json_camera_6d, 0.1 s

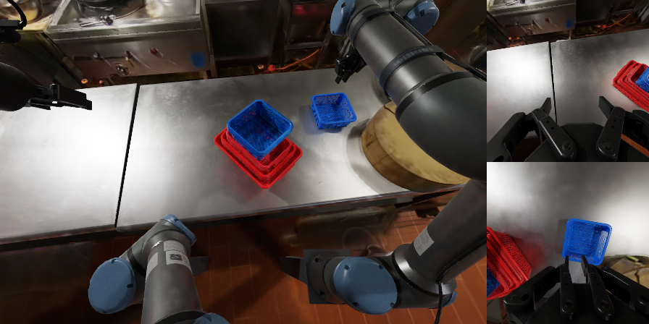R 384 -324 741, -7 46 89, 96 -22 19, 26. L -396 -129 435, -2 -5 100, 100 0 2, 88. Camera 768, -1 -43 -90
{"right": {"position": [0.384, -0.324, 0.741], "rotation": [-0.279, -0.861, 0.425, 0.958, -0.218, 0.186], "gripper": 0.026}, "left": {"position": [-0.396, -0.129, 0.435], "rotation": [0.002, -0.999, -0.054, 1.000, 0.002, 0.018], "gripper": 0.088}}

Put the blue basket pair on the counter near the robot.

{"right": {"position": [0.289, -0.299, 0.714], "rotation": [-0.409, -0.816, 0.408, 0.911, -0.339, 0.236], "gripper": 0.026}, "left": {"position": [-0.396, -0.129, 0.435], "rotation": [0.002, -0.999, -0.054, 1.000, 0.002, 0.018], "gripper": 0.088}}
